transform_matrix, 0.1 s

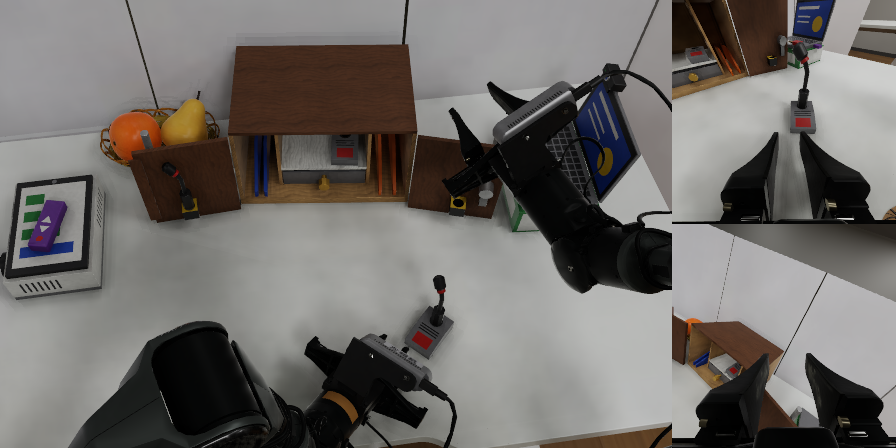R 417 -206 276, 95 30 1, 27 -87 42, 45. L 232 -85 36, 67 -61 -42, -68 -73 -2, 26. Camera -125 36 869, 56 -8 -83, -14 -99 0
right matrix: -0.132 0.268 0.954 0.417 0.399 -0.867 0.298 -0.206 0.907 0.421 0.008 0.276; gripper: 0.045
left matrix: 0.296 -0.680 0.671 0.232 -0.302 -0.733 -0.609 -0.085 0.906 -0.022 -0.422 0.036; gripper: 0.026

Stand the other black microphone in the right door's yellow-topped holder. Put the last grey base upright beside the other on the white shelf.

right matrix: -0.211 0.487 0.848 0.357 0.494 -0.695 0.522 -0.194 0.843 0.529 -0.094 0.251; gripper: 0.044
left matrix: 0.279 -0.725 0.630 0.217 -0.288 -0.689 -0.665 -0.103 0.916 0.004 -0.400 0.032
